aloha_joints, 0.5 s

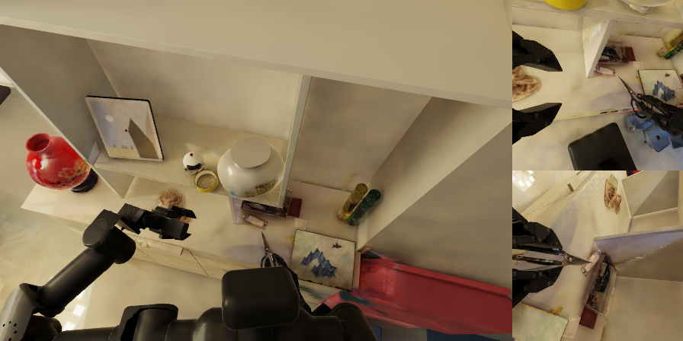R joints 45 -28 23 -135 -4 15 -11, 274 -70 68, 81 36 -47, 40 -92 -1, 29. L joints 13 82 17 -138 12 21 -67, 359 225 255, 19 -42 -89, -90 29 -33, 55. Camera 12 -1 1268, 49 -1 -87, -2 -100 0
[0.226, 1.430, 0.293, -2.411, 0.212, 0.358, -1.165, 0.53, 0.781, -0.484, 0.403, -2.350, -0.073, 0.270, -0.194, 0.28]

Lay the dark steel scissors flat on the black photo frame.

[0.226, 1.430, 0.293, -2.411, 0.212, 0.358, -1.165, 0.53, 0.904, -0.676, 0.110, -2.298, -0.268, 0.091, 0.009, 0.15]
